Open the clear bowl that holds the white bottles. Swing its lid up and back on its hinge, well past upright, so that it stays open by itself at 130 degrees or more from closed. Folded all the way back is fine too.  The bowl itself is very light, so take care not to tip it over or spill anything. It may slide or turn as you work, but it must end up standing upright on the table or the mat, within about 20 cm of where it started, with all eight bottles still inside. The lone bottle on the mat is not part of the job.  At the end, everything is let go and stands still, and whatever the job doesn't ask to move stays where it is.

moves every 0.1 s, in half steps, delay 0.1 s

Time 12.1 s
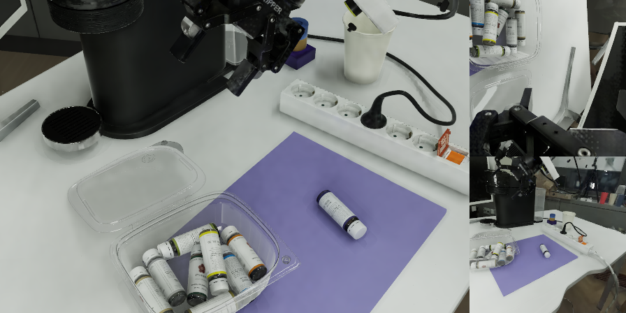C543 R491594378440568459443427462088e587482323

R497504504
R498504502
R497504504
R497504504
R497504504
R497502504
R495502503
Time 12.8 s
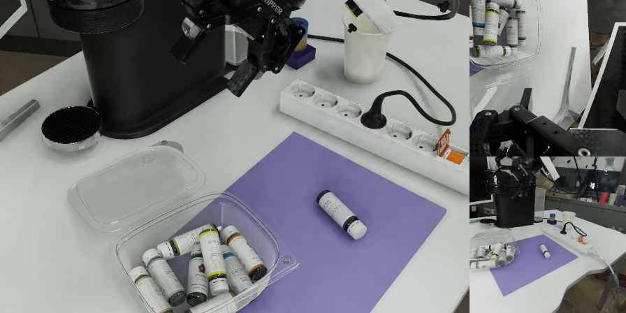C543 R491594378440568459443427462088e587482324

R495500503
R495500503
R495498503
R495500503
R497500504
hold
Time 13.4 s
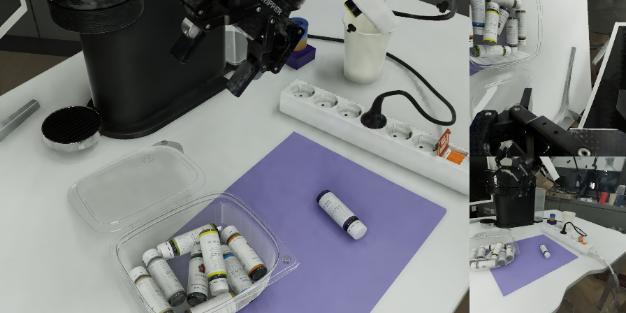C543 R491594378440568459443427462088e587482324

hold
hold
hold
hold
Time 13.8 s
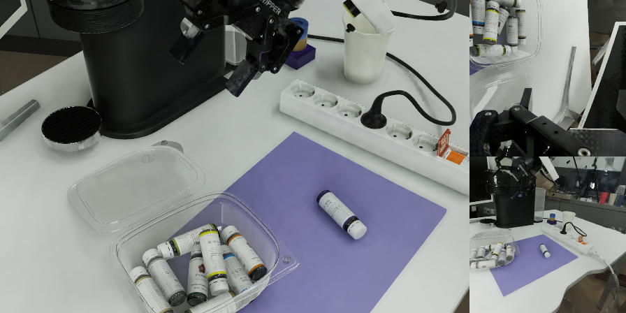C543 R490594378440568459443427462088e587482324

hold
hold
hold
hold
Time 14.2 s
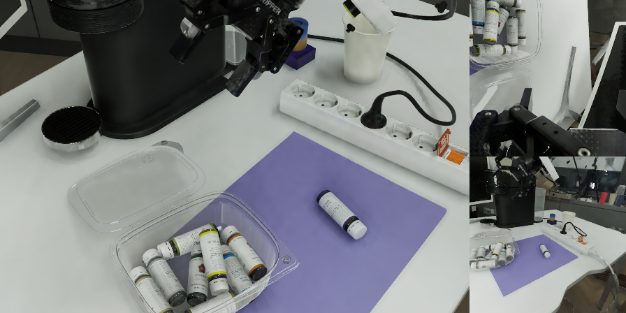C543 R490594378440568459443427462088e587482324

done
